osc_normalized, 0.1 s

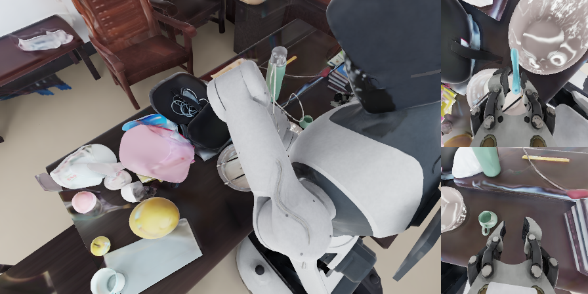R 230 -480 133, 86 14 -50, 17 -99 0, 35. L 274 -83 121, 32 -35 -88, -86 -49 -12, 20. Camera 15 410 982, 38 -33 -87, -65 -76 0

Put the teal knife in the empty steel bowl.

[0.000, 0.000, 0.000, 0.000, 0.000, 0.000, 0.42, -0.036, -0.087, -0.022, 0.013, 0.014, -0.072, 1.00]
